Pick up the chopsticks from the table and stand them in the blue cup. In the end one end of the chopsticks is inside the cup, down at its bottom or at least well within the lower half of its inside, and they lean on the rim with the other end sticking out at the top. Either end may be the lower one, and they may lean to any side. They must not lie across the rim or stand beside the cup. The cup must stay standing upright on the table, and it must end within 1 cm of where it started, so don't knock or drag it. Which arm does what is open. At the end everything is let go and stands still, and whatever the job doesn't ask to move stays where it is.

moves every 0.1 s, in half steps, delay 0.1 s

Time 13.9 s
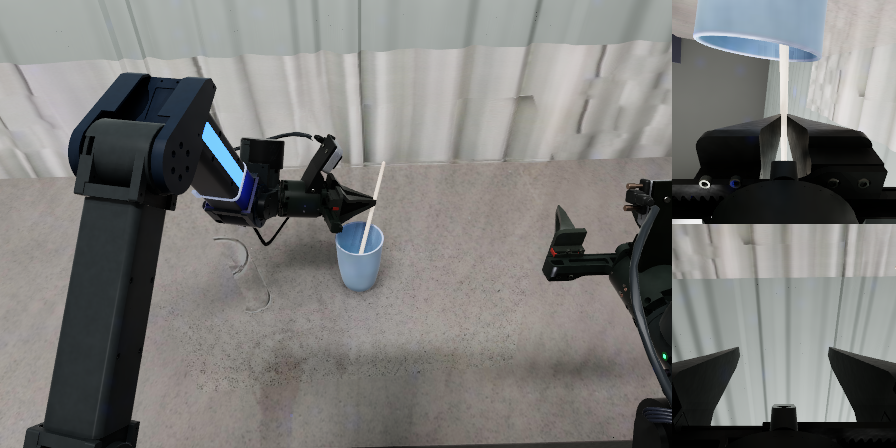C543 R571591355496504600400499496084 L514627400593527524472513595005

L498506496
L500504498
hold
hold
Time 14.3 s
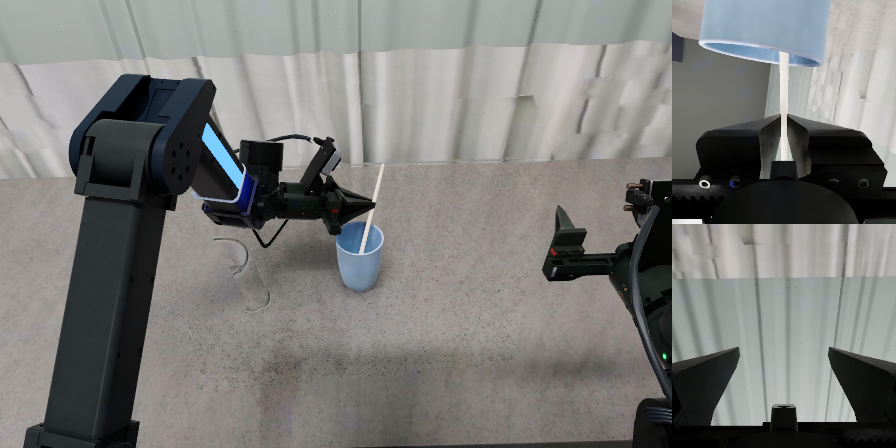C543 R571591355496504600400499496084 L513628400594527523473514595005

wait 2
L500500500500500500526
L500500500500500500526
L500500500500500500518
hold
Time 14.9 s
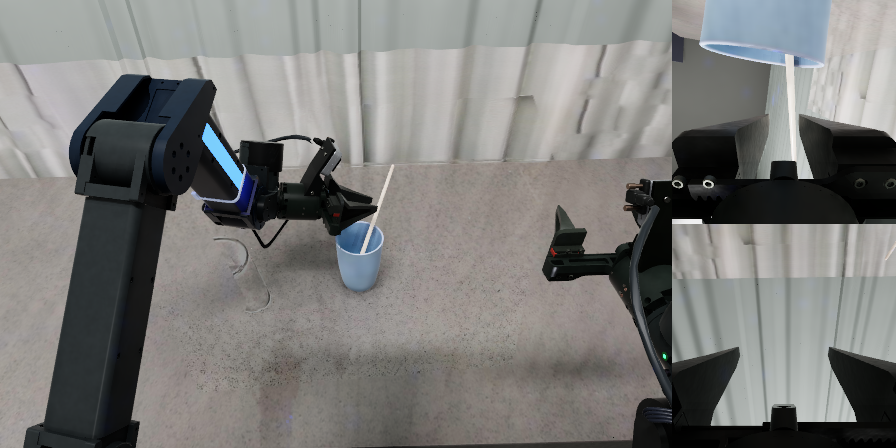C543 R571591355496504600400499496084 L513628400594527523473514595029

hold
hold
hold
L484492497500500500526
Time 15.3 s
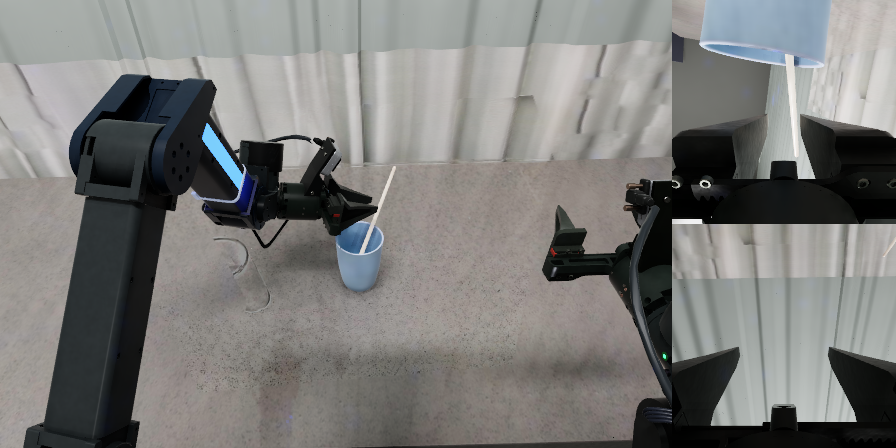C543 R571591355496504600400499496084 L513628400594527523473514595029

L469484491500500500526
L453456490500500500524
L447432489502502500512
L455426490502502500516
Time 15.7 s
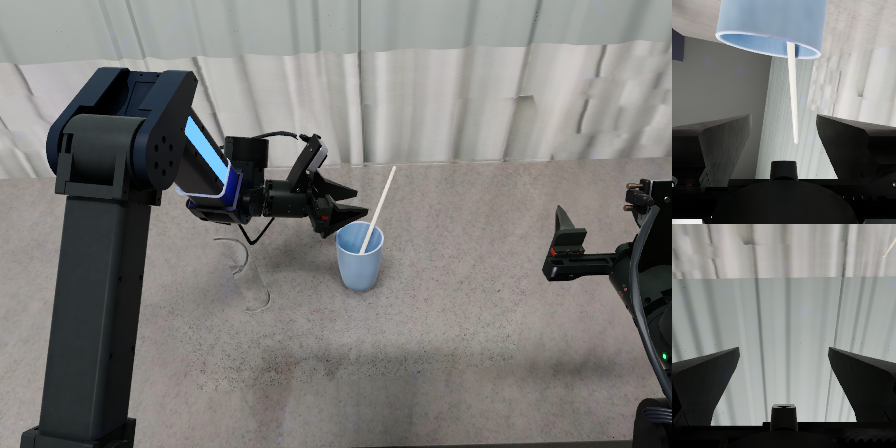C543 R571591355496504600400499496084 L506621398593527523472514595063

L461434488500502500511
L477454488498502500515
L485468491498500500511
L494482495500500500506
